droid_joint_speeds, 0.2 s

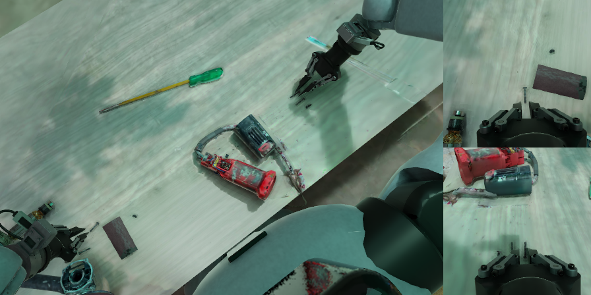R joints -144 -16 63 78 45 33 -55, 321 -378 19, 0 67 -74, 100 0 0, 14. L joints 118 26 -43 -110 -49 14 24, 349 283 34, 7 -31 -95, -98 -21 -1, 13. Camera 143 17 1011, 18 -13 -98, -60 -80 0

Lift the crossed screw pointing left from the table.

[0.38, 0.19, 0.06, 0.26, -0.04, -0.34, -0.28, 0.85, 0.37, 0.15, -0.18, 0.10, -0.10, -0.07, -0.20, 0.85]
